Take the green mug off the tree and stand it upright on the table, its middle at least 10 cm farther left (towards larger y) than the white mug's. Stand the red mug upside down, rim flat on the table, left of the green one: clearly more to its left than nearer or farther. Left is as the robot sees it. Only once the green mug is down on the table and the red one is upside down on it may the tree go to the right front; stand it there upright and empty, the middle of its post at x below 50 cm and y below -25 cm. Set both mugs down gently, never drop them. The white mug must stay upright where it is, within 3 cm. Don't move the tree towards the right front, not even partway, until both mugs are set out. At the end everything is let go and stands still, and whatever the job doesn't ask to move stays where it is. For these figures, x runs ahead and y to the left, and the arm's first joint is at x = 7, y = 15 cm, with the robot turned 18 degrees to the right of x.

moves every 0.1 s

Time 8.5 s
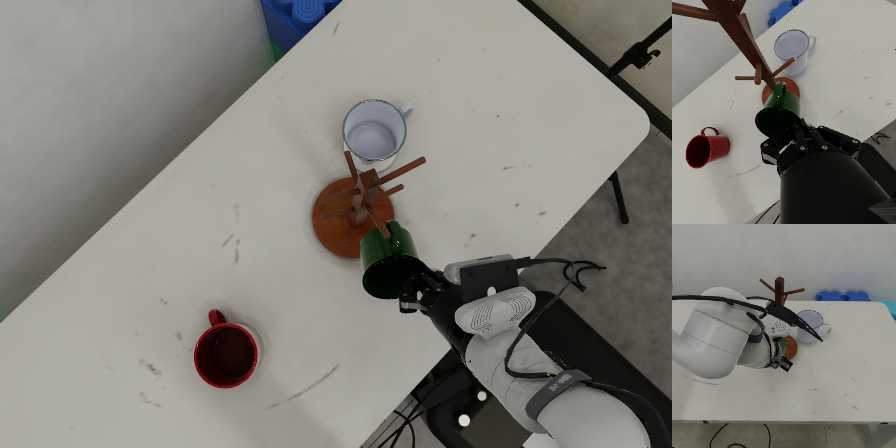C582 R531698260473585545596521519008e512573169

R453521407447541506492e402544513
R448522405443544507492e411545521
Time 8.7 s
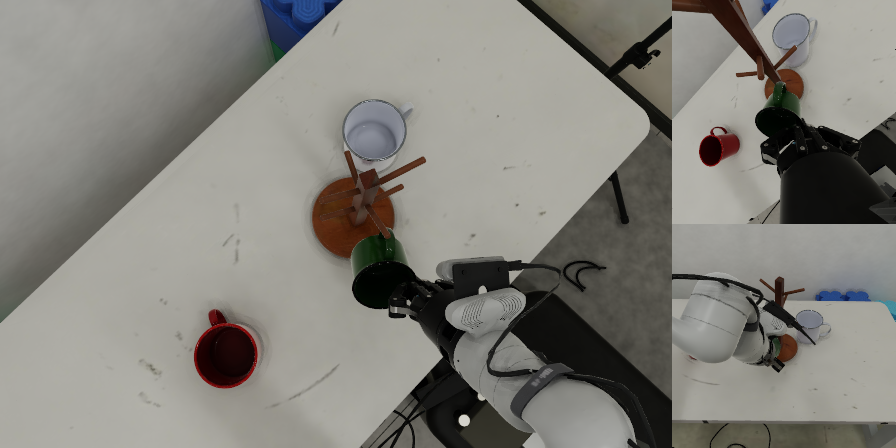C582 R528699257472587540596525512008e508574170

R444522403439546508492e421546531
R442524403436547509492e432547542
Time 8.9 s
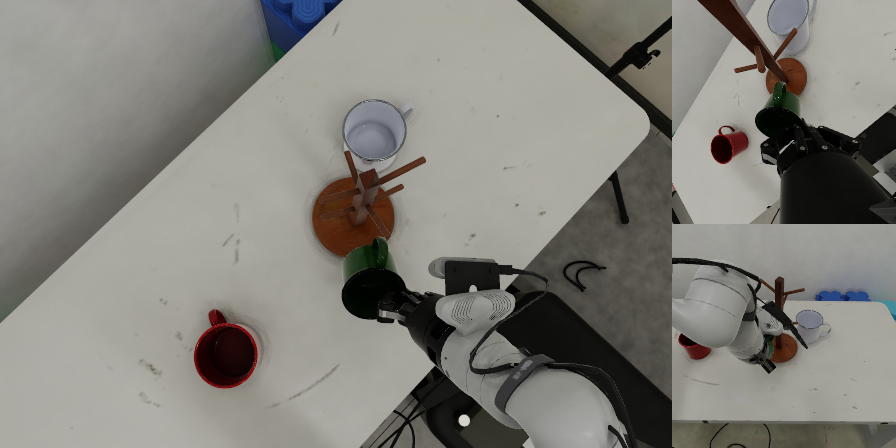C582 R524700252472590532596529502008e502576171

R440526404434548509492e443547551
R444532409436546508492e452547557
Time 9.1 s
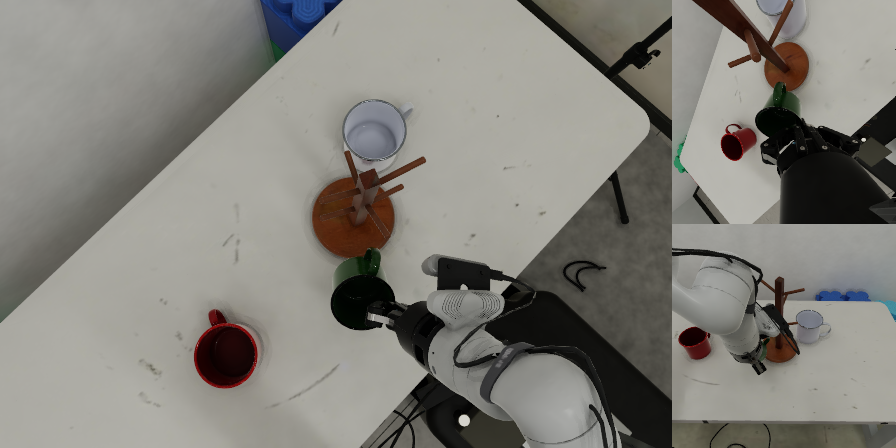C582 R519702245470593520593533486008e498579175

R447537415439544507492e461546561
R455541425445539505492e467544560
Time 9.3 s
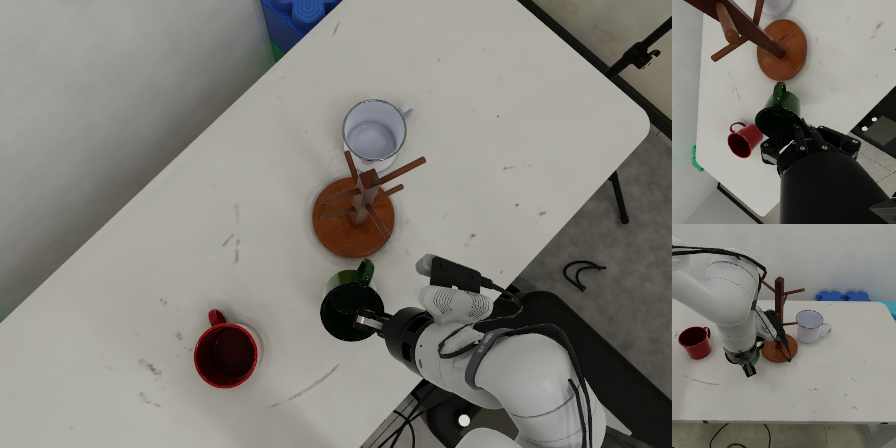C582 R516704241468594512591534475008e495582178

R463544435453533504492e473542558
R472542447462526502492e479537550
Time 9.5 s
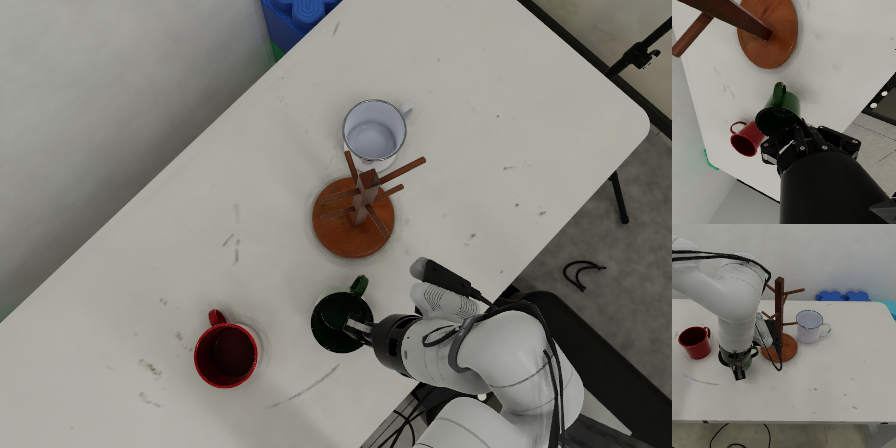C582 R510710233466594497584529455008e491587185

R481537460472519501492e485530541
R490527475482511500492e491521528
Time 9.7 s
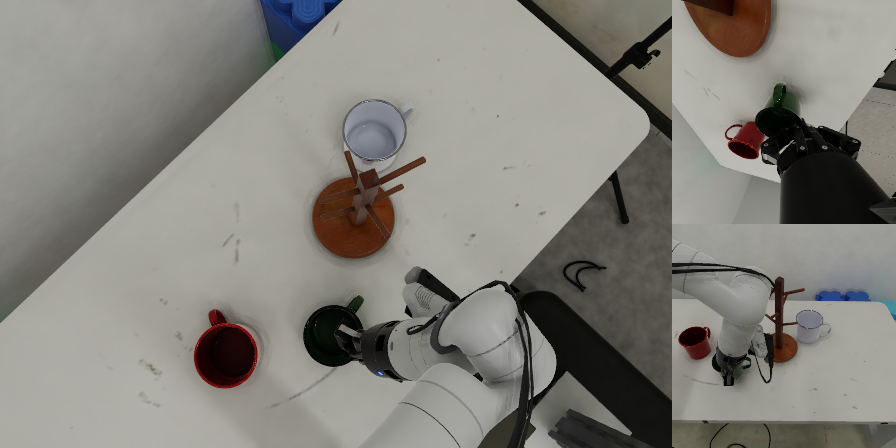C582 R507715227465593487579522442008e489591191

R498513492494502499492
R501503501
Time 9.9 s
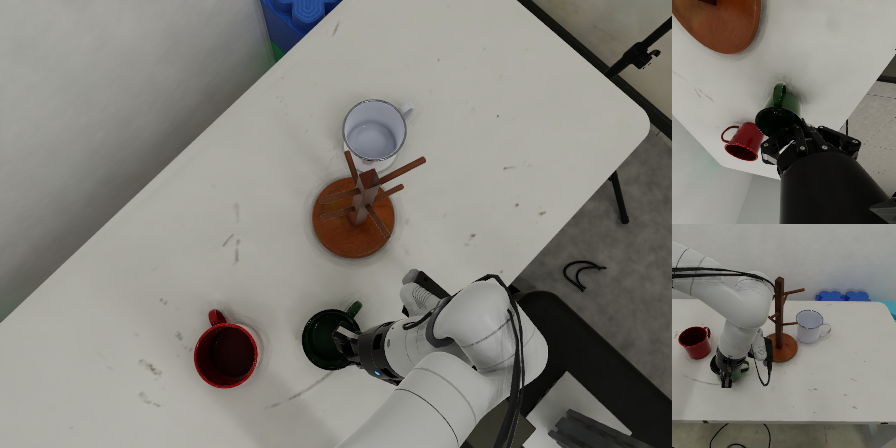C582 R506718225464592483577519440008e488593193

R502503500
R502503500
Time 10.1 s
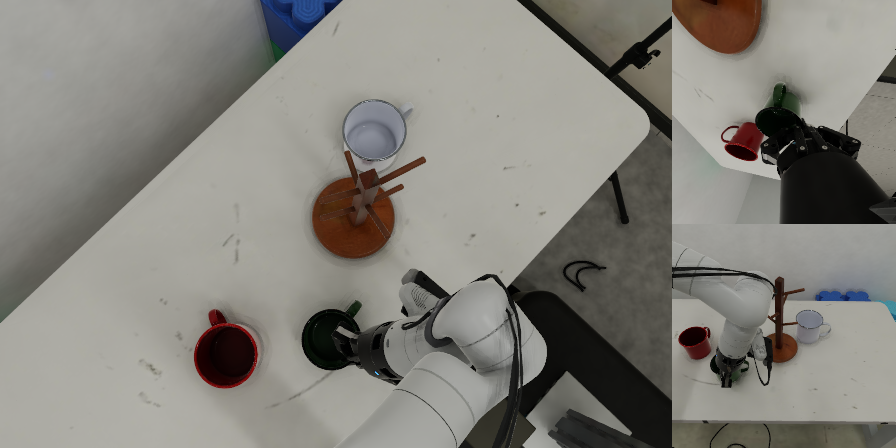C582 R506718225465592483578519440008e488593193

R502503500
R502503500
R502503500
R502503500
R502503500
R502503500
R502503500
R502503500
R502503500
R502503500
R502503500500500500529
R502503500500500500529
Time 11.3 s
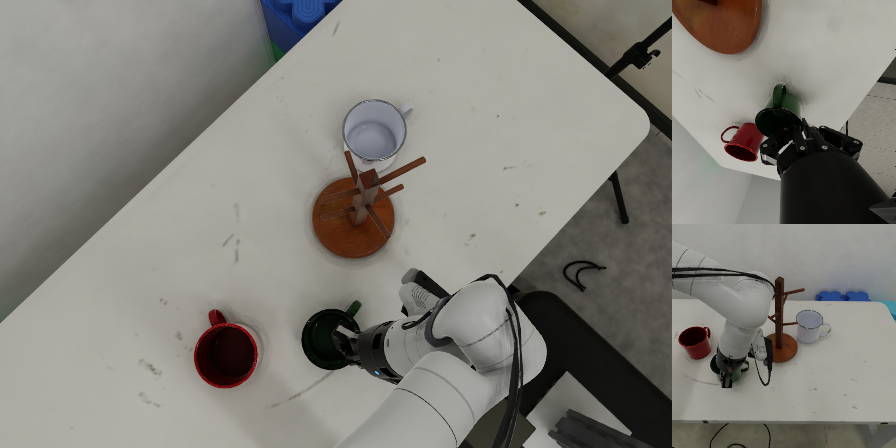C582 R506718225465592483578519440022e488593193

R501500499500501499523
R500497500500500500506
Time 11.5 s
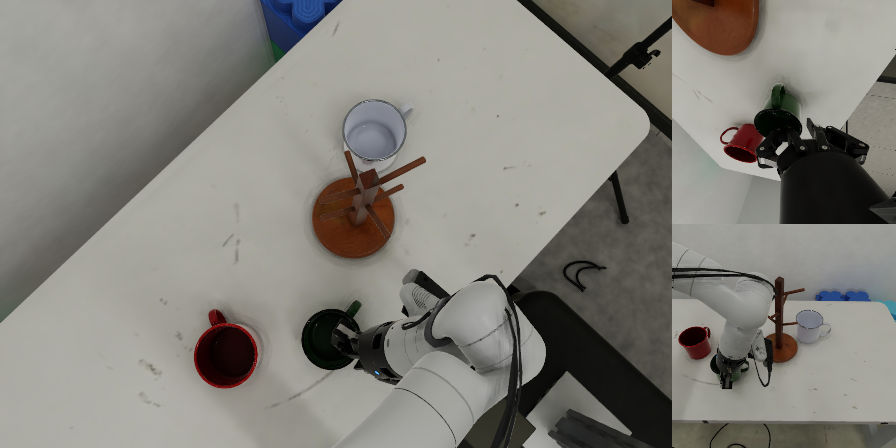C582 R506718225465592483577518439036e488593193

R500488500
R499480500
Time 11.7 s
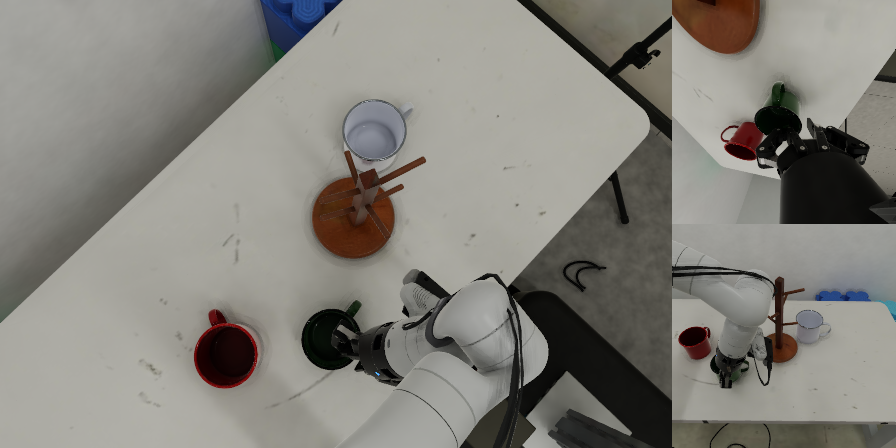C582 R506716224465592482577518439036e488592192

R491470499501495499500
R484464497502490498500
